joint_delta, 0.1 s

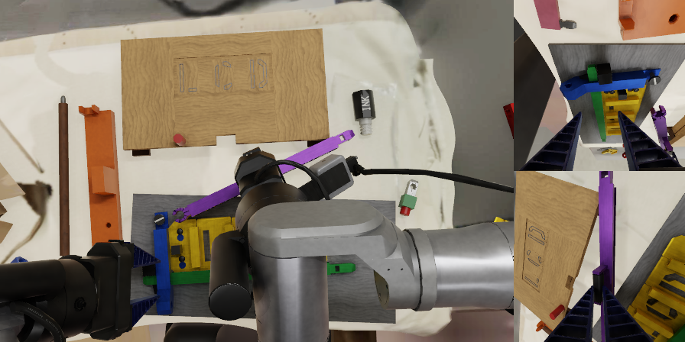R joints -69 -34 77 -112 -38 84 71, 360 -23 84, 42 0 -91, -83 -42 -38, 14. L joints -11 62 -34 -130 64 66 -51, 210 135 63, 0 -39 -92, 100 0 0, 49. Camera 304 1 749, 10 -3 -100, 0 -100 3

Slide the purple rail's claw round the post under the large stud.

R503500500498501498502486 L502507498508490508502501
